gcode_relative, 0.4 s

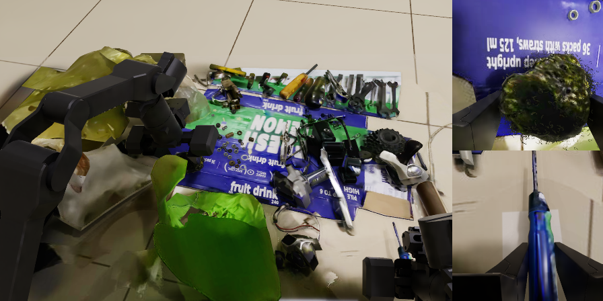R 187 -295 45, 59 -3 -81, -5 -100 0, 16. L 448 103 34, 9 -25 -96, -24 -94 23, 54. Camera -140 -9 699, 68 2 -73, 1 -100 -2

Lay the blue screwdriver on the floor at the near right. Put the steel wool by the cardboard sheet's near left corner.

T1 G91 G1 X-3.7 Y-0.7 Z-23.4 A-0.1 B0.1 C0.0 S0.0
T2 G91 G1 X0.3 Y0.4 Z0.1 A-0.1 B0.1 C-0.2 S79.9
